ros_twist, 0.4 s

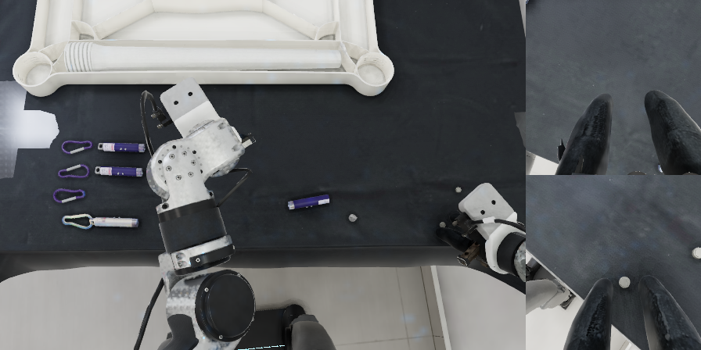R 232 -314 18, 47 33 -82, 57 -82 0, 19. L 366 18 71, 29 1 -96, 43 -89 12, 26. Camera 149 -8 719, 26 -5 -96, -11 -99 3

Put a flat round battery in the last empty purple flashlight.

right_twist: {linear: {x: 0.000, y: 0.000, z: 0.000}, angular: {x: 0.00, y: 0.00, z: 0.00}}
right_gripper: {position: 0.019}
left_twist: {linear: {x: -0.011, y: -0.049, z: 0.002}, angular: {x: 0.03, y: 0.01, z: -0.51}}
left_gripper: {position: 0.027}
